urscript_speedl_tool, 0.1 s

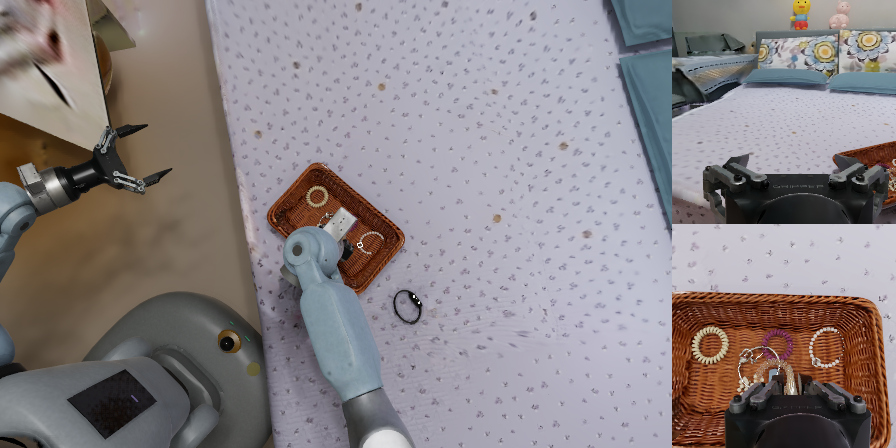R 14 1109 116, 19 96 19, 77 -3 -64, 18. L -353 918 282, 83 29 48, 50 0 -86, 104. Camera 1166, 0 99 13, 100 0 0

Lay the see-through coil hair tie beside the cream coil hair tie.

speedl(in_tool([-0.004, 0.010, 0.040, 0.23, 0.10, -0.32]), a=5) # right
rq_move(207) # right
speedl(in_tool([0.000, 0.000, 0.000, 0.00, 0.00, 0.00]), a=5) # left
rq_move(0) # left
